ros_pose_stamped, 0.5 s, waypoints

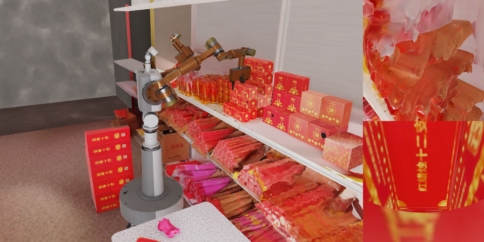R 674 -118 660, 4 21 -98, -98 -19 -8, 84. L 450 425 761, 64 0 -77, 77 -1 64, 84. Base. Camera -180 -2003 1127, 20 92 -34, 98 -22 0
right_pose: {position: {x: 0.6744, y: -0.1178, z: 0.6601}, orientation: {x: -0.769, y: 0.630, z: 0.050, w: 0.095}}
right_gripper: {position: 0.0840}
left_pose: {position: {x: 0.4496, y: 0.4254, z: 0.7606}, orientation: {x: 0.668, y: 0.661, z: 0.242, w: 0.239}}
left_gripper: {position: 0.0840}
base: {forward: 0.0000, left: 0.0000, turn_left: 0.000}

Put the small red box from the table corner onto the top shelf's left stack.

right_pose: {position: {x: 0.6731, y: -0.1275, z: 0.6973}, orientation: {x: -0.768, y: 0.632, z: 0.049, w: 0.093}}
right_gripper: {position: 0.0831}
left_pose: {position: {x: 0.4496, y: 0.4255, z: 0.7606}, orientation: {x: 0.668, y: 0.661, z: 0.242, w: 0.239}}
